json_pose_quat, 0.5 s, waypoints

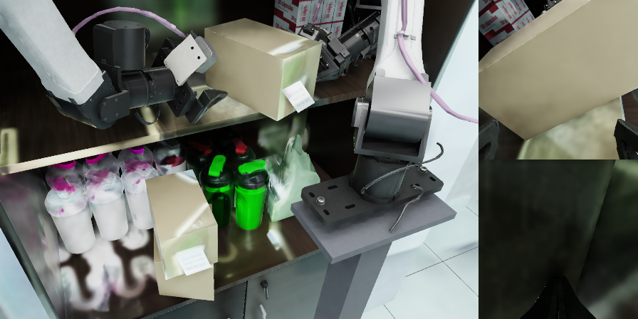R 335 -402 474, 4 84 -53, 53 -47 -70, 0. L 328 -185 517, 36 -92 -17, -84 -23 -49, 85. Camera -287 29 830, 72 -33 -61, -40 -92 3
{"right": {"position": [0.335, -0.402, 0.474], "rotation": [0.459, -0.844, -0.232, -0.151], "gripper": 0.000}, "left": {"position": [0.328, -0.185, 0.517], "rotation": [0.214, 0.498, -0.582, 0.607], "gripper": 0.085}}

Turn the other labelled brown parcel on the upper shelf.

{"right": {"position": [0.323, -0.382, 0.485], "rotation": [0.476, -0.828, -0.248, -0.162]}, "left": {"rotation": [0.214, 0.498, -0.582, 0.606], "gripper": 0.084}}
